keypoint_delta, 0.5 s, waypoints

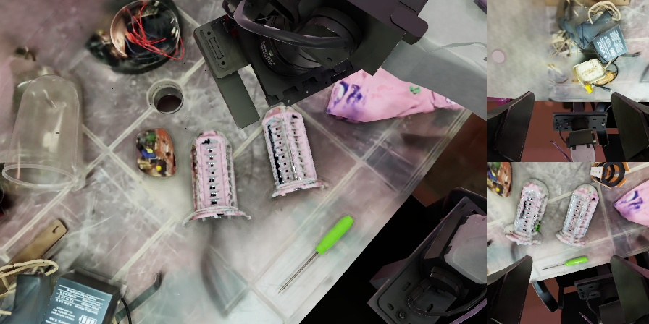R 42 530 234, -18 93 31, 88 1 47, 87. L -268 434 -98, -34 87 35, 72 -1 70, 87. Camera 743, 0 96 28, 100 0 0

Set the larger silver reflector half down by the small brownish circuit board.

R401643456526504545549500466
